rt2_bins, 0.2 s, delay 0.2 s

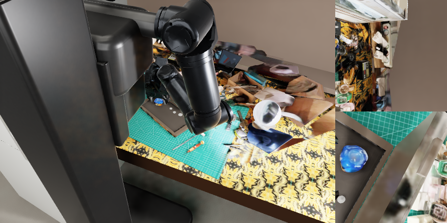R 278 -10 62, 38 4 -92, 9 -100 0, 60. L 250 219 273, 94 -16 -29, -17 -99 1, 107. Camera -555 -417 869, 66 29 -69, 40 -92 0

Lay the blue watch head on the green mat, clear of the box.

0 129 128 128 128 128 128 103 128 128 128 128 128 128 0
